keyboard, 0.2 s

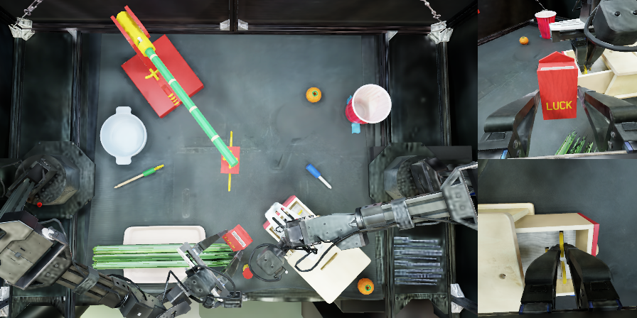R 139 918 -119, -9 99 -14, -72 3 70, 3. L 2 859 -142, 73 30 61, 64 1 -77, 49. Camera 1005, 2 100 6, 100 -2 0

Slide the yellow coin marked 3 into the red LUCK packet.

R> a1 w1 x3 L> x44
